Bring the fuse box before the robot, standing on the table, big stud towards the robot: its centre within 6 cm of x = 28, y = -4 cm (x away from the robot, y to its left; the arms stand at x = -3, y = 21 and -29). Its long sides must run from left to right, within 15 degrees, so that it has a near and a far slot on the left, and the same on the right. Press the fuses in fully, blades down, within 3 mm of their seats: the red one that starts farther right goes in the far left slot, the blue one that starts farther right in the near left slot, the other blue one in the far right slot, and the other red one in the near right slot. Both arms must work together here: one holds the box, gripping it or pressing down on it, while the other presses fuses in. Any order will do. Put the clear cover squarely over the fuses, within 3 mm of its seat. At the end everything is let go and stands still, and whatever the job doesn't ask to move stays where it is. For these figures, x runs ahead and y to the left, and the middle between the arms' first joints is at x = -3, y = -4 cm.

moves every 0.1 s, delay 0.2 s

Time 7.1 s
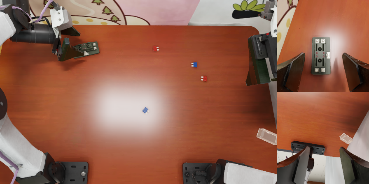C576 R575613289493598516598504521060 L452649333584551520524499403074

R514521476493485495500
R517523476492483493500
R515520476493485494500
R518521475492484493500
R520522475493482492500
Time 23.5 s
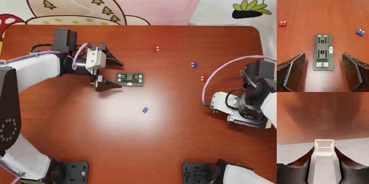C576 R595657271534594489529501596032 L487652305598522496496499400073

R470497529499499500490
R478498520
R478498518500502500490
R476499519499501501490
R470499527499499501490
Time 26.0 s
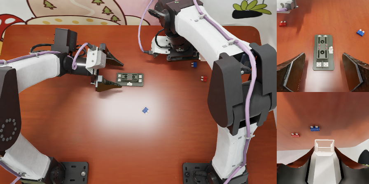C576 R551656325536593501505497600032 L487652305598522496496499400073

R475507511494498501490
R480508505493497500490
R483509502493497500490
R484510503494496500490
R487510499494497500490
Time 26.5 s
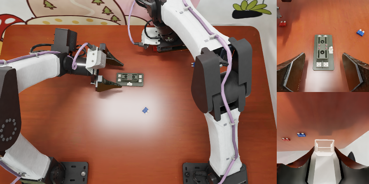C576 R543656335536593503501496600032 L487652305598522496496499400073

R491512495494498500490
R494514493494498500490
R494516494495499500490
R494518495496499501490
R493520496497499501490
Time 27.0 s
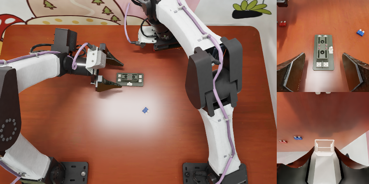C576 R541657337536593503499497600032 L487652305598522496496499400073

R493519497497499501490
R493519495497499501490
R494519494496499501490
R495520493495499500490
R494518493495499500490
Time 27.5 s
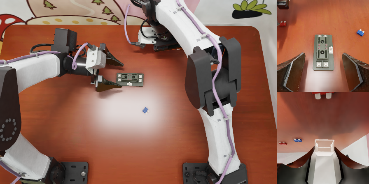C576 R541659336536593502499498600032 L487652305598522496496499400073

R494517494496499500490
R494516494496499501490
R494514494496499501527
R494514494496499501527
R494514494497499501520
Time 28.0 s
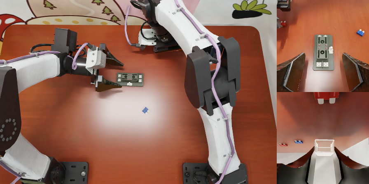C576 R541660336536593502499499600038 L487652305598522496496499400073

R494513495497499501500
R495510496
R497505499
hold
hold
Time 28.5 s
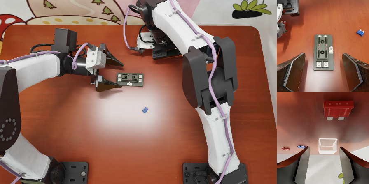C576 R539664334536593499498502600058 L487652305598522496496499400073

hold
R501498500
R501498500
R501498501
hold
R501498501
R501498501
R501498501
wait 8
R500488500
R500477500
R500469500
R501467498
R508465488498500504492
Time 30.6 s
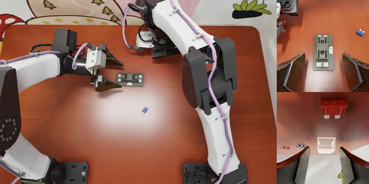C576 R539661336535594501498500600058 L487652305598522496496499400073

R515463478498500509492
R522468468498500513484
R528473466501501515484
R525484473504500516488
R521495476505499516500
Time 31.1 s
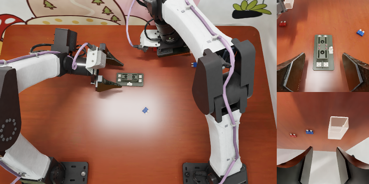C576 R545651326528596495498506600038 L487652305598522496496499400073

R518501478506499516500
R516502480506499516500
R517501481507499516500
R518501480507498516500
R518502480507498516500
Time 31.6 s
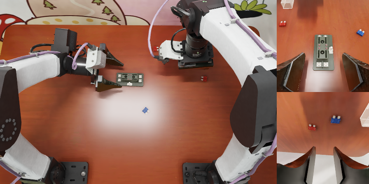C576 R557651313513599494499506600035 L487652305598522496496499400073

R514506484507498517500
R509512489507498519500
R501510497507497515500
R496505503506497510500
R492498508507497506500
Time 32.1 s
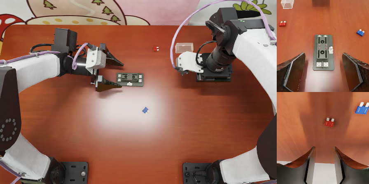C576 R566656303496600494500506600035 L487652305598522496496499400073

R493496507506498505500
R494496505505499504500
R495496503505500503500
R496499502504500502500
R498503501
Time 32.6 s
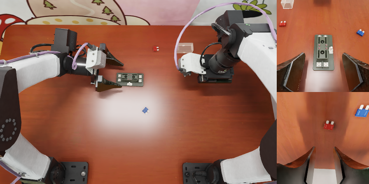C576 R565656305491600498498502600035 L487652305598522496496499400073

R499505502499521501500
R499504501497542501500
R499503501495561501500
R499504503494570501500
R499505502492575502500
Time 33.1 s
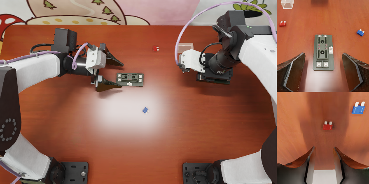C576 R564655305490600502523501597035 L487652305598522496496499400073

R500506499491578502500
R500505498491579502500
R498505497490579502500
R497505497489579503500
R497505498489579503500
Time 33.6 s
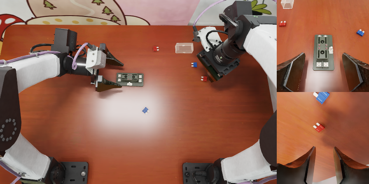C576 R565656305491599505590506544035 L487652305598522496496499400073

R497505498489579503500 L497504500503500499500
R497504499489579503500 L495508499506501499500
R497505499489579503500 L492513502505500499500
R497505498489579503500 L491518504503499499500
R497506497488579503500 L492522502
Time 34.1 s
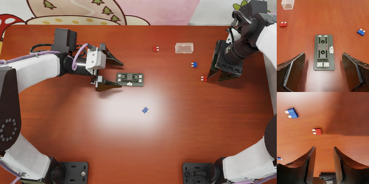C576 R565655306492599506589510455035 L487652305598522496495504400073

R497504498490579503500 L494525499497499500500
R499500501492579502500 L496523497496499500500
R500497503493580501500 L496521496496499500500
R502501506496559500500 L496519495496499500500
R502506507497538500500 L496519494496499500500
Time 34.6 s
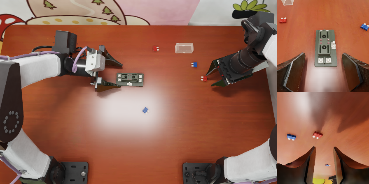C576 R564657302492600500517502402035 L486656306598522497496503400073

R503510506498521500500 L496518493495499500500
R503511505499512499500 L496518492494499500500
R503513502499508499500 L496518491494499500500
R503513501498506500500 L496518490493499500500
R503511500498505500500 L496517490494499500500
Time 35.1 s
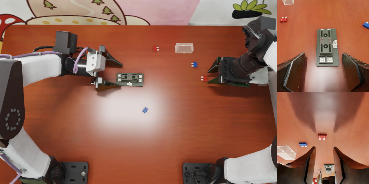C576 R563658304492600502489501401035 L486657307598522497496504400073

R503509501498504500500 L496517490493499500500
R503509499497504500500 L496517490493499500500
R503509498497504500500 L496516491493499500500
R503509498497504500500 L496513492494499500500
R503509498497504500500 L498506496497500500500
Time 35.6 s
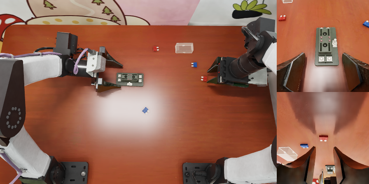C576 R564659304492600503488502401035 L486660305597522497496501400073

R502508498497503500500 L499503498
R502507498497502500500 L499503498
R501505498 L499503498
R501502499 L499503498
L499503498
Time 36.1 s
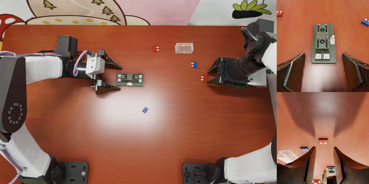C576 R564661304492600501485500401035 L485661305598521497497501400073

L499503499
L499503499
L499503500
L499503500
L500503500
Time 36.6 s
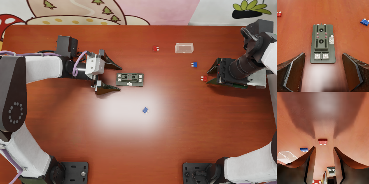C576 R564661304492600501484500401035 L485661305598520496496501400073

L500503500
L499503500
L499503500
R501499503501499500500 L499501500
R502498506502498499500 L500499500
R503500507 L499499500499499501492
R504501508503499499500 L499499500499499501492
R504502509503499499500 L499499500499499501484
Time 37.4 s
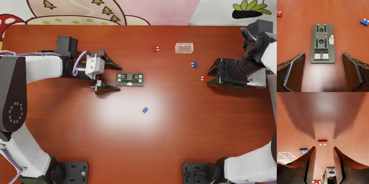C576 R564661304492600500484499401035 L485660305598520496496500400071

R505503510503499499500 L500499499499499501484
R504504508503499499500 L500499499499499501484
R503504507503499499500 L499499498499499501484
R502502506503498499500 L499491498499500501484
R502503505 L499485497499500501484
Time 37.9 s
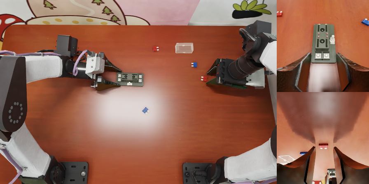C576 R564663305492600500484499401035 L485661305598521497497501400048

R502504503 L499482497499500501492
R501504502 L500483498501500502492
R501504501 L500484501503500504492
R501505500500498500500 L501487505506500503490
R501506498 L501489508508500501490
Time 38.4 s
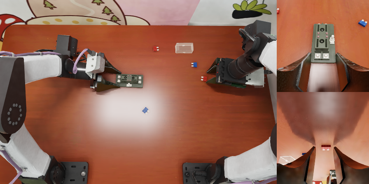C576 R565664306492600501484500401035 L485660304597523496497495400047

R500506498 L501492508508500500490
R500504498 L501494508507500500490
R500503498 L501495507507500500490
R500503499 L501497507507500500490
L501499507507500500490
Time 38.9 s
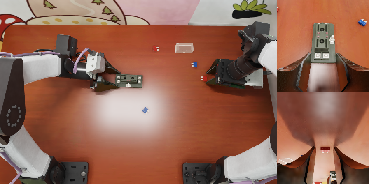C576 R565666305492600500484499401035 L485660304597524496497495400047

L501500506506500500490
L501501506506500500490
L501502505505500500490
L501502505505500500490
L501502505505500500490
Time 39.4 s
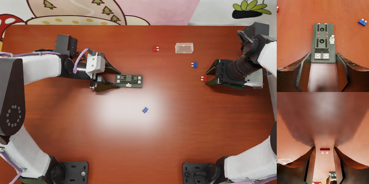C576 R565666305492600501485499401035 L485660304597524496497495400047

L501502505505500500490
L501502505505500500490
L501502505505500500490
L501502505505500500490
L501502505505500500490
L501502504505500500490
R500501499499501500492 L501492502505500500490
R500500499499501500492 L500482500505500500490
R500500499499501500484 L500483500505500500490
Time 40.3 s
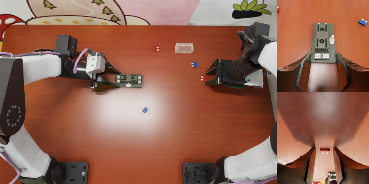C576 R565666305491600501486500401032 L485660304597524496497495400047

R500500500499501499484 L500485500505500500490
R501500500500501499486 L501488502507500499490
R501500500500500499489 L502490504508500499490
R501489500500500499493 L502492504508500499490
R501478500500500499493 L502494503507500499490
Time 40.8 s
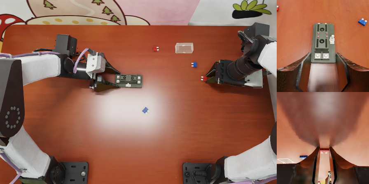C576 R564666305491600501486499401018 L484660303597526497498495400047

R499471500499494493493 L502496503507501499490
R497464501499488488490 L501497503506501499490
R490461503500483483490 L501498502506501499490
R481461501501480481490 L501500502505501499490
R477465498501479480490 L501501501505501499490
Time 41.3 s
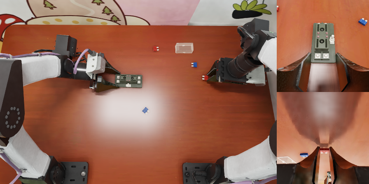C576 R564662306499600498493498400018 L484660303597526497498495400047

R477468497502479479490 L501502501504501499490
R478471499503480479490 L501502501504501499490
R479471501505480478490 L501501501504500499490
R479472503507481479490 L501501501504500499490
R480472504509481479490 L501501501504500499490
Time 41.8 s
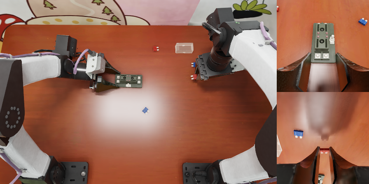C576 R551656305521598502521497402018 L484660303597525497498496400047

R480473505510481479490 L501501501504500500490
R479473507512481480490 L501501500504500500490
R478474509513481480490 L501501500503500500490
R477474510514481481490
R476475512516481482490
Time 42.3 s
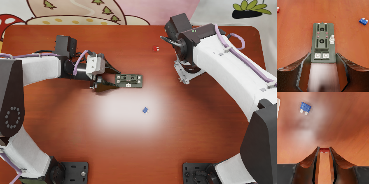C576 R540654304541590517546496411018 L485660304597525497498498400047

R475476514517481483490
R474477516518480484490
R474478515519480484490
R474479514519480484490
R473480512519480484490
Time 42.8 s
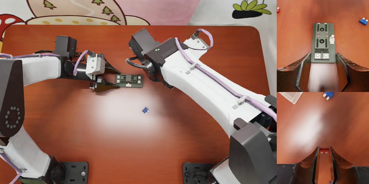C576 R528650306548577541567498426018 L485660304597524497498498400047

R472478512520480485490
R471478513521480486490
R471475513522480487490
R469472514523480489490
R469469514523482491490
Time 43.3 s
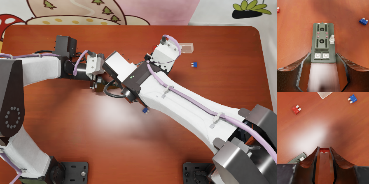C576 R517649307545560566584496446018 L485660304597524497498498400047

R469466514523483494490
R470466514522485496490
R472468513522486498490
R472468512521487500490
R472467511520488501490
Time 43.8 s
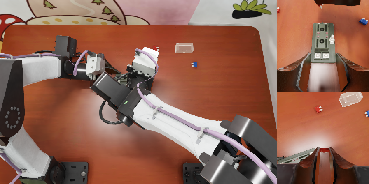C576 R508649308533542584594493467018 L485660304597524497498498400047

R472464511520489502490
R472463511519490504490
R474466509518491504490
R475469508517492504490
R479476506516493504490
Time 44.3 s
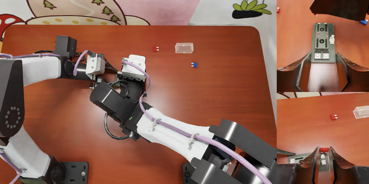C576 R501647310519529594598493482018 L485660304597524497498498400047

R483483504514493503490
R487488503512494503490
R487487503512494503490
R484485503512493505490
R483486502511492505490
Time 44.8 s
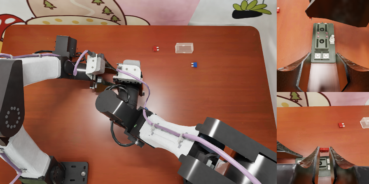C576 R498646311511518598599494490018 L485660304597524497498498400047

R484490502509493505490
R484492502507494505490
R485494501505495505490
R487495500504496505490
R488497499504496505490
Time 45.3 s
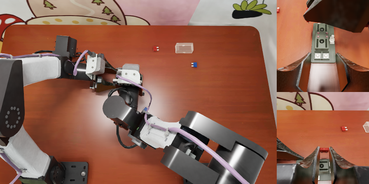C576 R497647312508511599600494493018 L485660304597524497498498400047

R488497499503496504490
R489498499503496504490
R488497499503496504490
R488496499503496504490
R489495499503496503490
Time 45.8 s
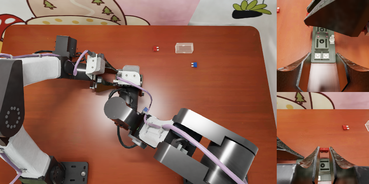C576 R497649312507511599600495493018 L485660304597524497498498400047

R489492499503496504490
R489492499503496504490
R489492499503496503490
R488492499502496503490
R490493499502497503490
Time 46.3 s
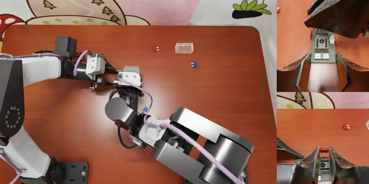C576 R496649312507510599600496494018 L485660304597524497498498400047

R493495500501498502490
R496496501
R497497501
R498497501
R498497501
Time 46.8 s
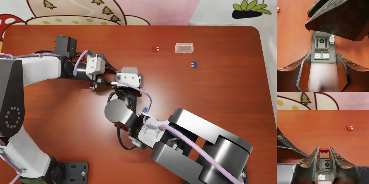C576 R494649311504509600600498496018 L485660304597524497498498400047

R498497501
R499497501
R499497501
R499498501
R499498501
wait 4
R496499497
R491498495
R489498493
R491500492
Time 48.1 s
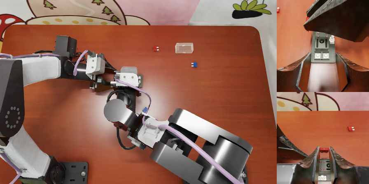C576 R492647311502508600600499498018 L485660304597524497498498400047

R498502494500503499490
R501504495499504499490
R502504496499505499490
R503505497499504499490
R504508497499504499490
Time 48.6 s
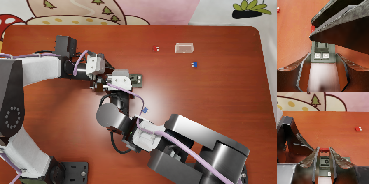C576 R487646309500508600600499500018 L485660304597524497498498400047

R506511498499504498490
R507512499499504498490
R507514499499504498490
R507512499500504499490
R506510499500504499490
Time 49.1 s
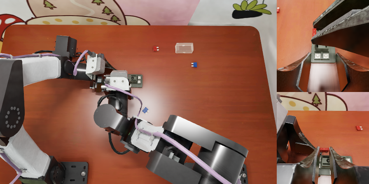C576 R487647308500508600600499500018 L485660304597524497498498400047

R506507499500504500490
R506505499500504500490
R506505500500504500490
R506505500500504500490
R505505499500503500490
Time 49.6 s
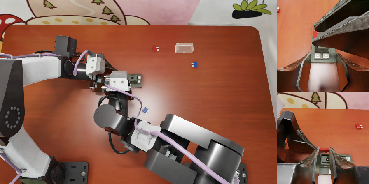C576 R487648308501509600600498499018 L485660304597524497498498400047

R503504500
R502502500
R501500500
hold
hold
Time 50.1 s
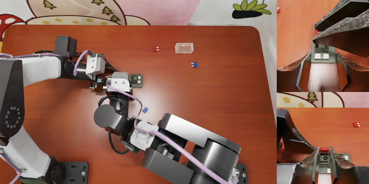C576 R488649308504509600600497496018 L485660304597524497498498400047

R499503500
R499506500
R500508500
R500507500
R499505500
R499504500
